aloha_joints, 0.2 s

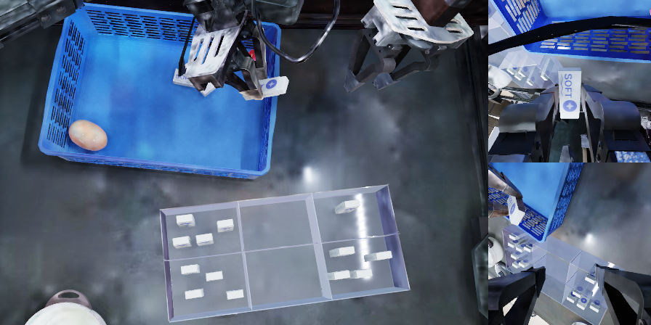R joints -57 2 11 32 78 7, 238 -175 198, -28 43 -86, 25 -83 -50, 47. L joints 40 36 -27 -40 72 60, 249 -47 157, -36 -53 -76, 93 -28 -25, 19. Camera 1 0 729, 24 -4 -97, -1 -100 4
[0.698, 0.625, -0.473, -0.706, 1.257, 1.045, 0.31, -1.002, 0.032, 0.199, 0.561, 1.366, 0.118, 0.76]

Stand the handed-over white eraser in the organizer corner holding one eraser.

[0.743, 0.673, -0.540, -0.921, 1.200, 0.783, 0.00, -1.124, 0.132, 0.114, 0.778, 1.381, 0.360, 0.77]
